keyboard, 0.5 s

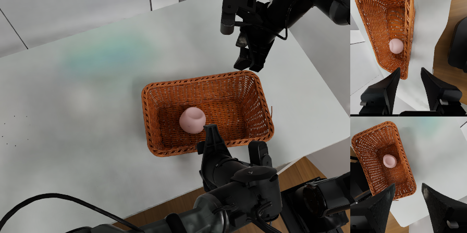R 143 564 395, -30 96 0, 16 5 99, 57. L 61 629 175, -28 85 45, 17 50 -85, 51. Camera 760, 0 92 40, 100 0 0

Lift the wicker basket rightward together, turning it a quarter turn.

R> a10 f29 w11 k2 q7 j2 x7 L> d1 r1 x1
